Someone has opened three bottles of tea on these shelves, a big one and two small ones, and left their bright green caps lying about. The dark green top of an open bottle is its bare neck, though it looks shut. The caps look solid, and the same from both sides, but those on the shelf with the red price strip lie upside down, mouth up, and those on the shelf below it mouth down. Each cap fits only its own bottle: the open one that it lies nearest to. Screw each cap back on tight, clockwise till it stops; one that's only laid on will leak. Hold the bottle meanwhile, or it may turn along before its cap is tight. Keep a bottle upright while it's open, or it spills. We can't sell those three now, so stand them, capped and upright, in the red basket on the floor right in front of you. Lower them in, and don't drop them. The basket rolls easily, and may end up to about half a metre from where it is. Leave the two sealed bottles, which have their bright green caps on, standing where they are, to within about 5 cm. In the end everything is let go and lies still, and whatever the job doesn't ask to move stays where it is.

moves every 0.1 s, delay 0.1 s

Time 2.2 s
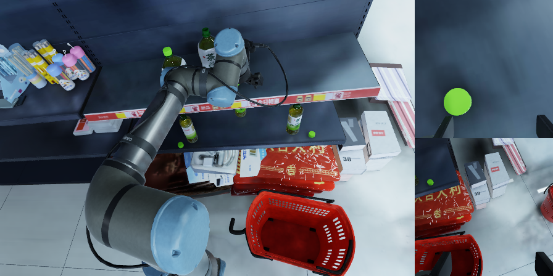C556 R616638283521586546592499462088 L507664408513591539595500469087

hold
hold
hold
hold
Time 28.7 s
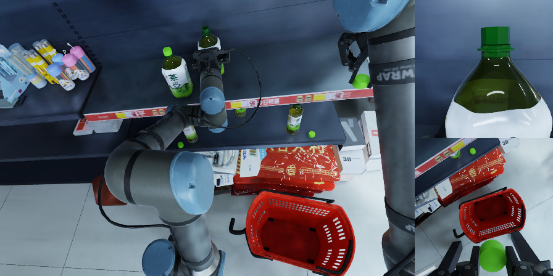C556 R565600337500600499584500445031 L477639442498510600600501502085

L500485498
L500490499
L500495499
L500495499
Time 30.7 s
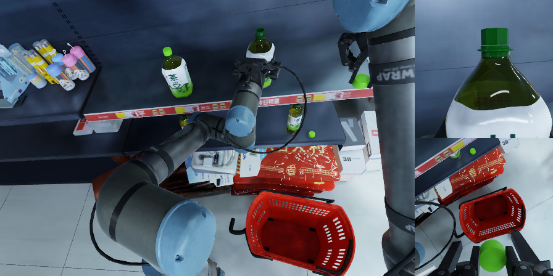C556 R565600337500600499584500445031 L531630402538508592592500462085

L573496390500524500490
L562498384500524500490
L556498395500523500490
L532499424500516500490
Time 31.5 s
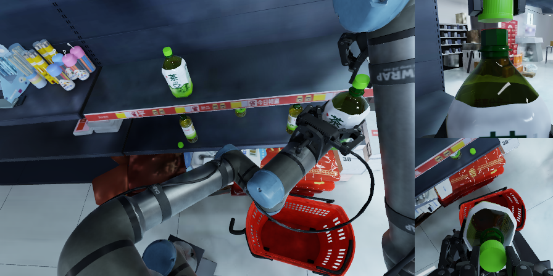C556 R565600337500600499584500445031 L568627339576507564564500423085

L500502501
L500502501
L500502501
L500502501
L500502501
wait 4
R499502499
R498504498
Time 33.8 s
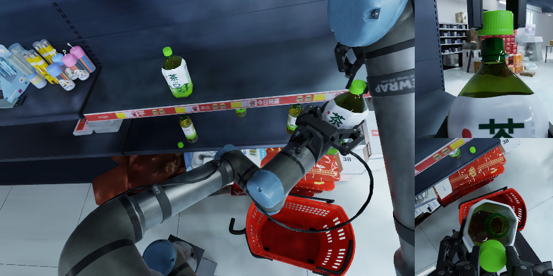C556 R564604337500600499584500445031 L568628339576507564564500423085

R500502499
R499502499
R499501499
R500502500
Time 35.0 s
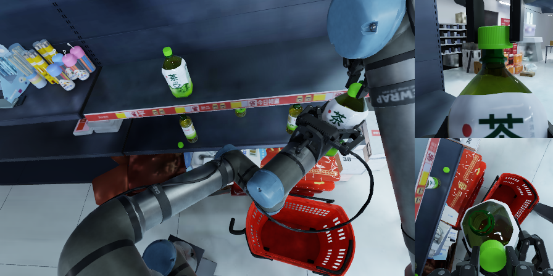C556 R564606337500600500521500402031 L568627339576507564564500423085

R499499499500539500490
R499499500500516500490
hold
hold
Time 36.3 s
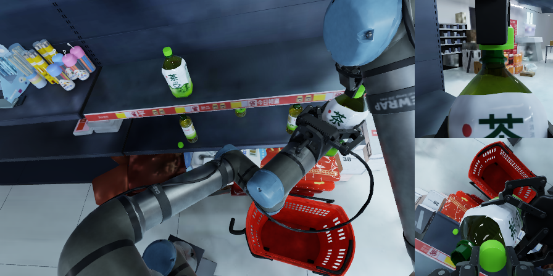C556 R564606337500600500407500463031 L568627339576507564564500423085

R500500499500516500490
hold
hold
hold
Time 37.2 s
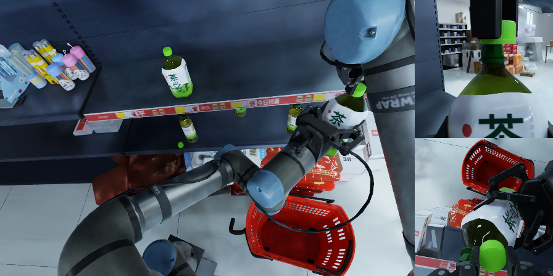C556 R564605336500600500401500487031 L568627339576507564564500423085

R500496501
R500496501
R500496500
R500496500
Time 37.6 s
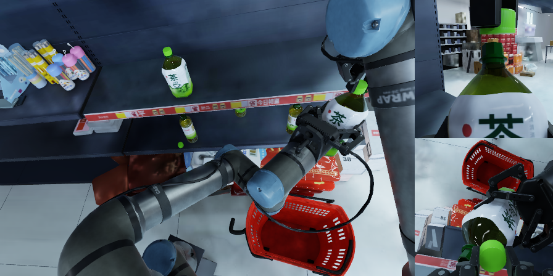C556 R564603337500600500401500486031 L568627339576507564564500423085

R500497501
R500498501
R500498501
R500498500
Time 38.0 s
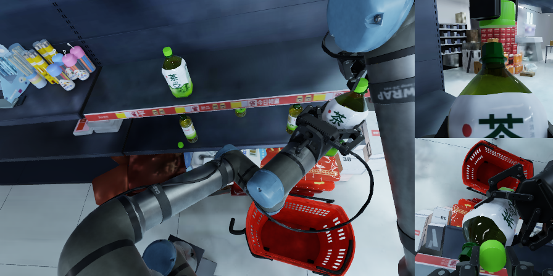C556 R564602337500600500401500486031 L568627339576507564564500423085

R500498501
R500500500499478500490 L500499500503500496490
R500500501499457500490 L500498500507500492490
R500501500500442500490 L500499500509500489490
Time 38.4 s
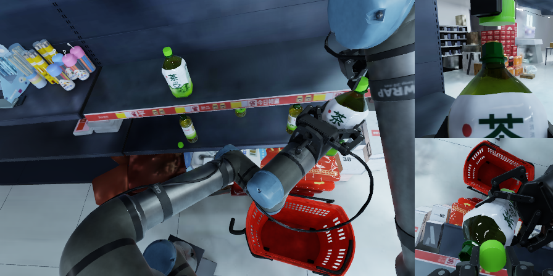C556 R564601336500600500404500472031 L568627339577503564564500423085

R500501501500444500490 L500499499509500489490
R500501500500443500490 L500499499509500489490
R500499500500443500490 L500499499509500489490
R500500500500443500490 L500499499509500489490
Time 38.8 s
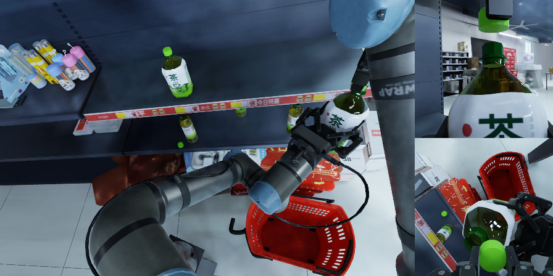C556 R564601337500600500449500414031 L568626339576485563564500423085

R501501500500444500490 L500497499509500489490
R501501500500443500490 L500497499509500489490
R501501500500443500490 L500497499509500489490
R500501500499443500490 L501498499506500493490
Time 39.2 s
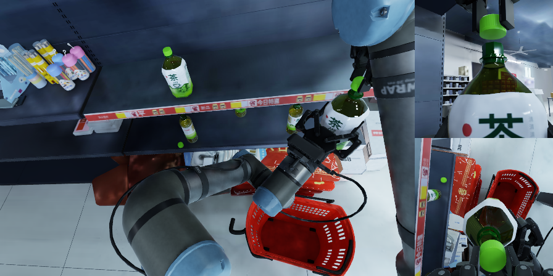C556 R564601336500600501520501402031 L568625339572467561564500423085

R501501500499444500490 L501499500502500498490
R501501501500443500490
R501501501500443500490
R501501500500443500490
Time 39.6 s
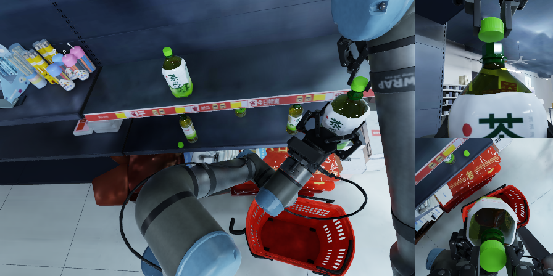C556 R564601336500600500581500441031 L568625339571462559564500423085

R501500500500443500490
R500501500500443500490
R501501501500443500490
R500501501500443499490
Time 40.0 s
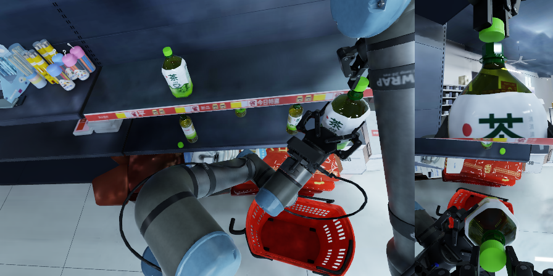C556 R564601336500600500599500511031 L568625338571462559564500423085

R501500501500443500490
R500500500500464500490
R500501500500486500490
hold
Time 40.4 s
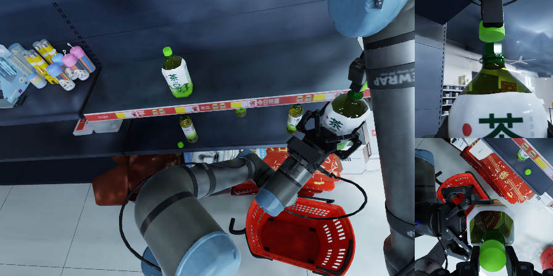C556 R564601336500600500576500565031 L568625339571462559564500423085

hold
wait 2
R501501501
R502503501
R503504501
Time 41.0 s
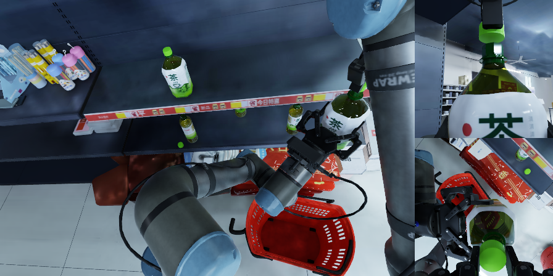C556 R564601336500600500577500564031 L568625339571462559564500423085

R503503500
R502502500
R501503500
R501502500
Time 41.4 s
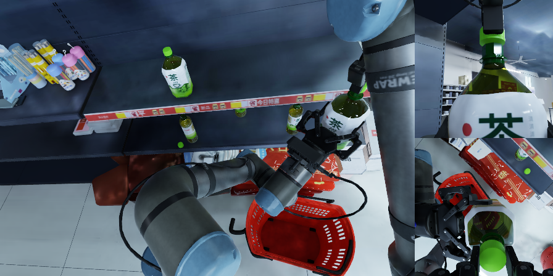C556 R565602336500600500577500564031 L568625339571462559564500423085

R501502500
R501502500
R501503500
R501503500
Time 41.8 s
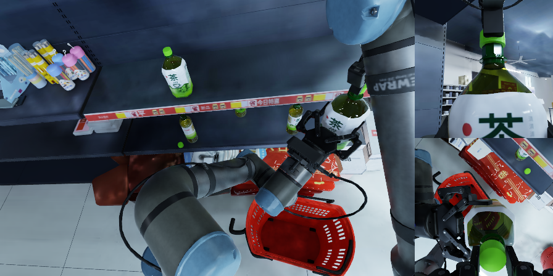C556 R565603336500600500577500564031 L568625339571462559564500423085

R501503500
R500503500
R500502500
R500502500
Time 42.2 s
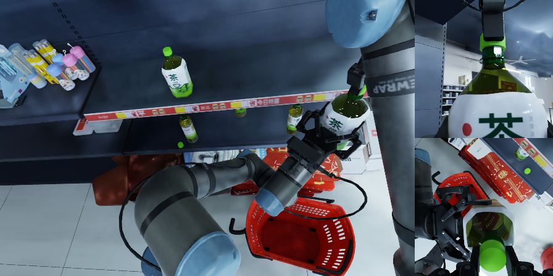C556 R565604336500600500577500564031 L568625339571462559564500423085

R500503500
R500503500
hold
hold
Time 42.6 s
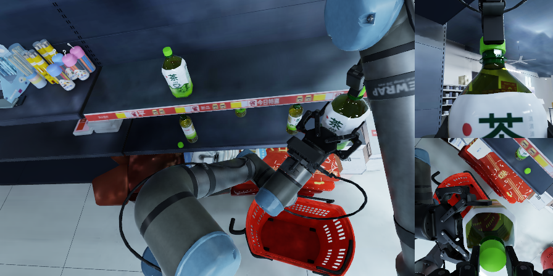C556 R565605336500600500577500564031 L568625339571462559564500423085

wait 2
R500501500
R500502500
R500503500
R500503500
R500503500
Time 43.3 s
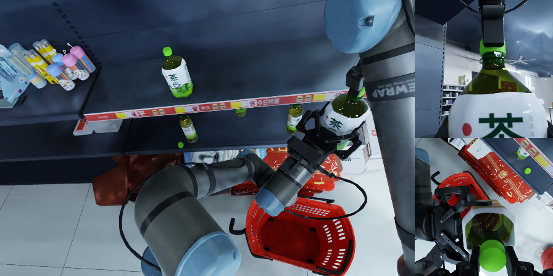C556 R565606337500600500577500564031 L568625339571462559564500423085

R500502500
R500502500
R500502499499523500490
R500502499499546500490
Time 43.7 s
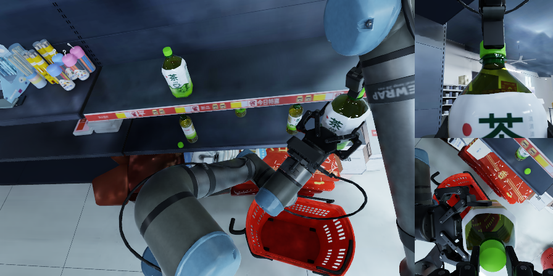C556 R565606337500600501579500562031 L568625339571462559564500423085

R500502500499563500490
R500501500500563500490
R500501500500563500490
R500501500500563500490
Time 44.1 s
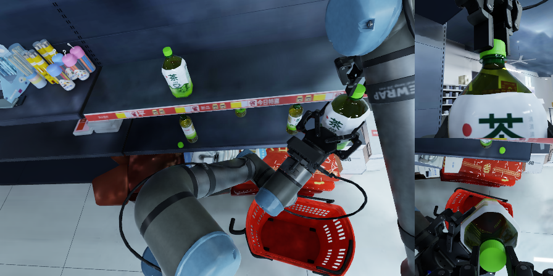C556 R565607337500600500600500492031 L568625339571462559564500423085

R501501500500540500490
R501501500500516500490
hold
hold
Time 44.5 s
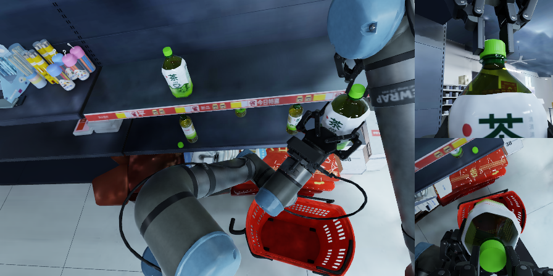C556 R565607337500600500587500450031 L568625339571462559564500423085

hold
R501501500499515500490
R500502500499530500490
R500502500499541500490
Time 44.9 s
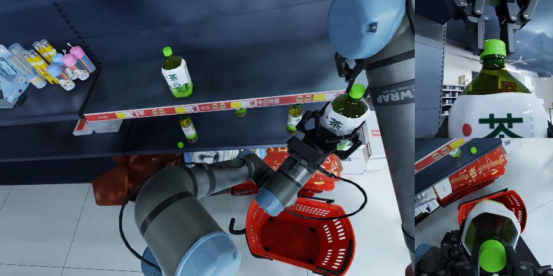C556 R565607336500600500581500442031 L568625338571462559564500423085

R500502501500540500490
R500501500500525500490
R500501500500511500490
hold
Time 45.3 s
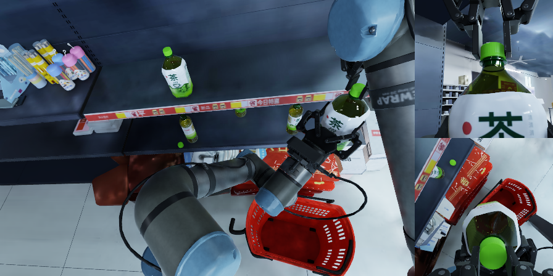C556 R565607337500600500550500414030 L568625339571462559564500423085

hold
R500500499500500500527
R500500499500500500527
R500500499500500500527 L500500500503500496490
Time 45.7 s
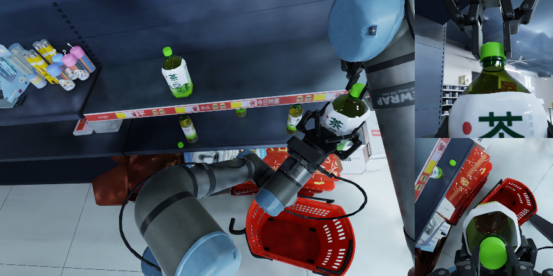C556 R565607337500600500550500413034 L568625339571462559564500423085

R500500500500500500519 L501501500506500493490
R500500500500500500507 L501502501505500494490
L501502500
hold
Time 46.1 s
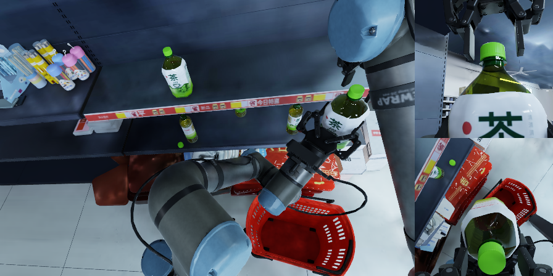C556 R565608337500600500550500413057 L568625339568454557564500424085

hold
R499498501500500500460
R499497501500500500460
R499498501500500500460
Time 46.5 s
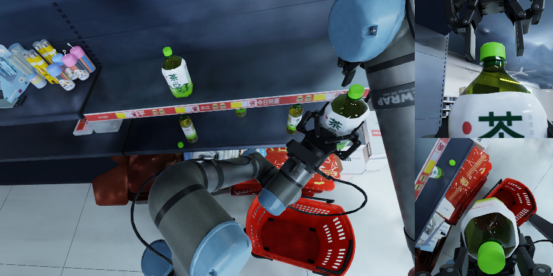C556 R565607337500600500550500413048 L568625339568454557565500424085

R499500501500500500460
R499500501500500500470
R499500501500500500470
R499500501500518500470
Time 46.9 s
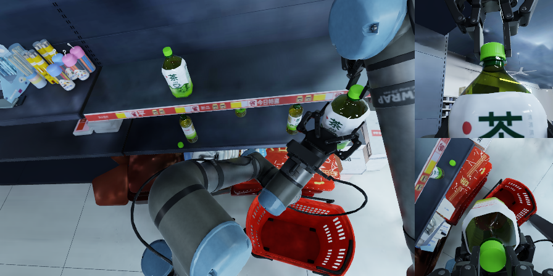C556 R565607337500600500550500413030 L568625339568454557564500424085

R499501501500537500490
R499500501500550500490
R499500500500550500490
R500500500500550500490
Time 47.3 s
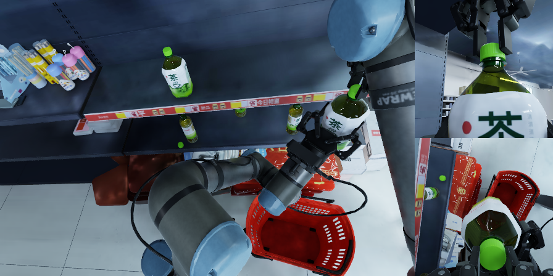C556 R565607337500600500507500400030 L568625339568455557564500424085

R500500500500551500490
R500500500500532500490
R501499499500513499490
hold
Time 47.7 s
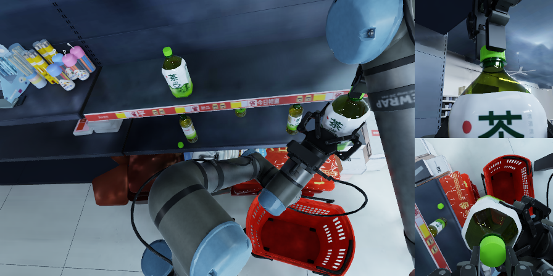C556 R565607337500600500456500410030 L568625338568455557564500423085

hold
hold
hold
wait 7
L500500502500500500514
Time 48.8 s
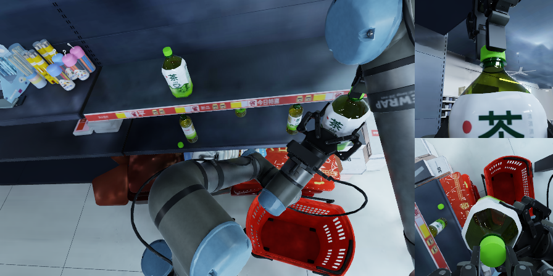C556 R565607337500600500456500410029 L568625338568454557564500423085

hold
hold
hold
hold
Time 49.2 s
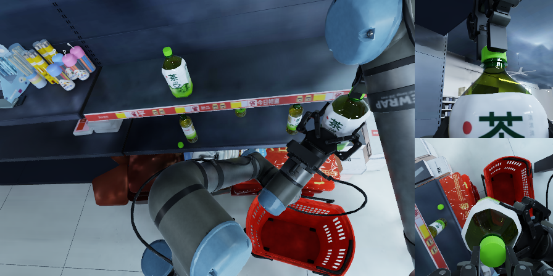C556 R565607337500600500456500410029 L568625338568454557564500423087

hold
hold
L497509497
L489530490
L477556480
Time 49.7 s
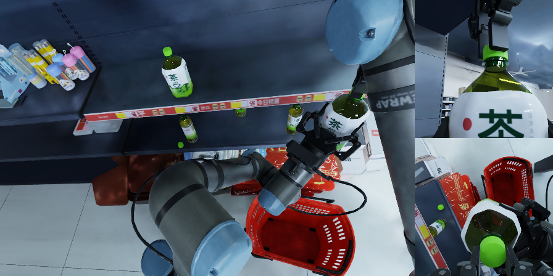C556 R565607337500600500456500410029 L567626338568454557564500423087

L466571470
L460569465
L462556466
L473535475
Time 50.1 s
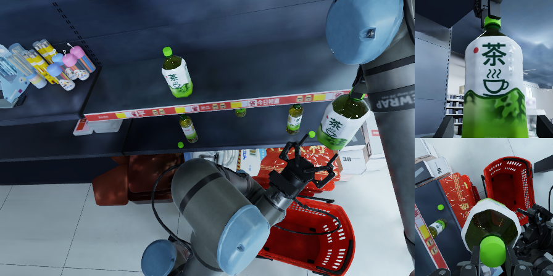C556 R565607337500600500456500410029 L555650328568454557564500424087

L488516487
L497504496
hold
hold
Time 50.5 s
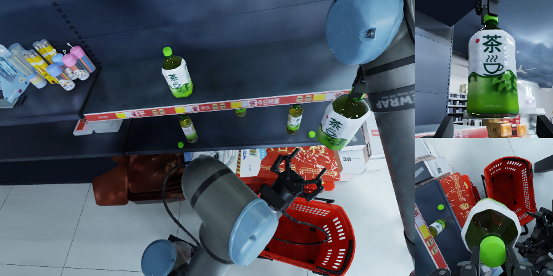C556 R565607337500600500456500410029 L550656324568454557564500423087

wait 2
L495504508499498501500
L480514532496492504500
L456529564492484508500
L430543588488477511500
L408552595484472511500
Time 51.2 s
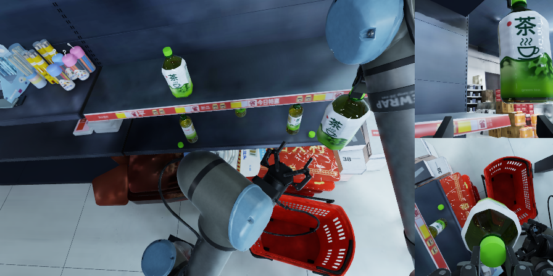C556 R565607337500600500456500410029 L540663338563463568574500432087

L392555590482470510500
L386553575481470508500
L391547557483473506500
L410537536486478504500
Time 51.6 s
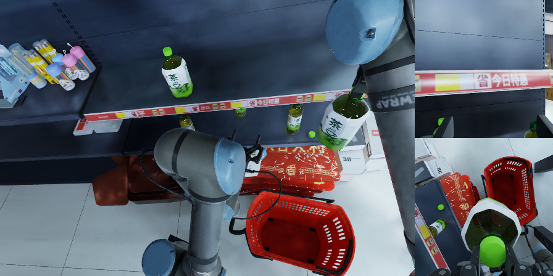C556 R565607337500600500456500410029 L501682370535487593593499464087

L440524520490485502500
L474511507495493501500
L494503502
hold
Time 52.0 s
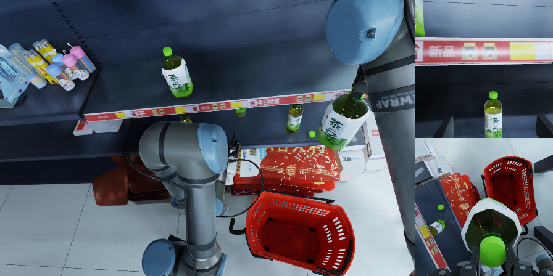C556 R565607337500600500456500410029 L481690377519499598598498481087

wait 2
R498503502
R495509506500499500490
R491519513500497500490
R486530520500495500490
R482540525500493500490
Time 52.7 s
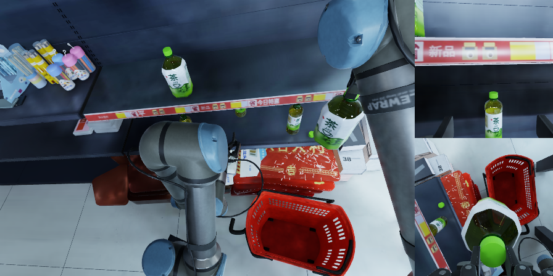C556 R563611340500600500458501409029 L481690377519499598598498481087

R477550528499492500490
R474561529499491500490
R471572529499490500490
R469580525499489500490
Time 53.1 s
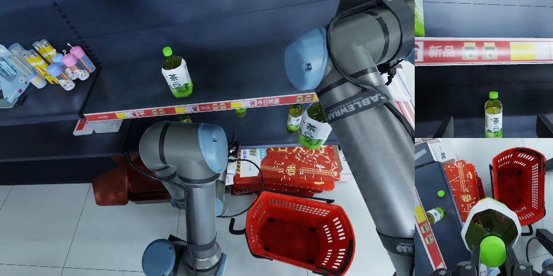C556 R555629350500600500468500405029 L481690377519499598598498481087

R468587520499488500490
R468595513499487500490
R470600506500487500490
R472603497500486500490
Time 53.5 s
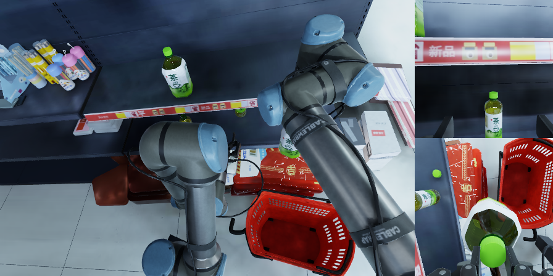C556 R543661357500600500483500401029 L481690377519499598598498481087

R475604487500486500490
R479603477499486500490
R484600468499486500490
R488596460499486499490
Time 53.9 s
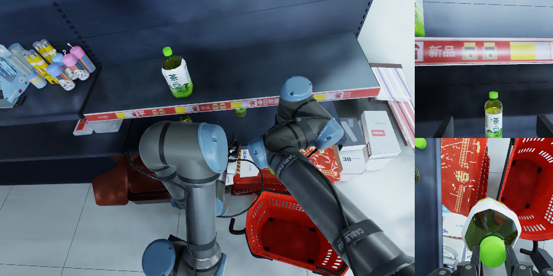C556 R534699352500600501501501400029 L481690377519499598598498481087

R494590453499486499490
R498583449499487499490
R504574446500488500490
R506565444500488500490
